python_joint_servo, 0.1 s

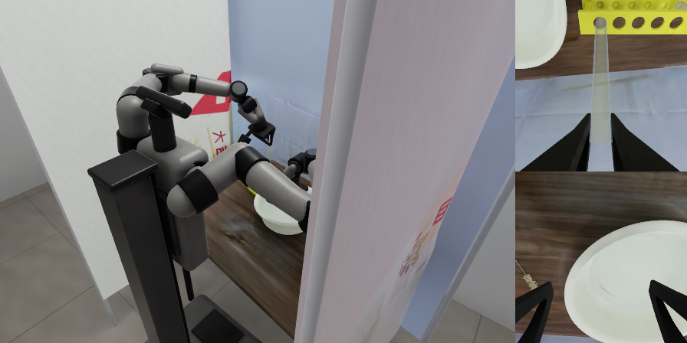R joints -16 82 -15 -142 -21 -47 -85, 307 -193 167, 0 -2 -100, 4 100 -2, 89. L joints -85 40 -75 -98 -49 -41 -47, 481 40 262, 42 -10 -90, 25 97 1, 18. Camera -433 -666 909, 63 53 -56, 64 -77 0
right.servo_j([-0.286, 1.439, -0.264, -2.483, -0.369, -0.812, -1.489])
right.gripper.move(0.089)
left.servo_j([-1.488, 0.691, -1.300, -1.704, -0.858, -0.709, -0.829])
left.gripper.move(0.018)

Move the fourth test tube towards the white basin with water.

left.servo_j([-1.465, 0.684, -1.308, -1.703, -0.883, -0.705, -0.814])
left.gripper.move(0.013)
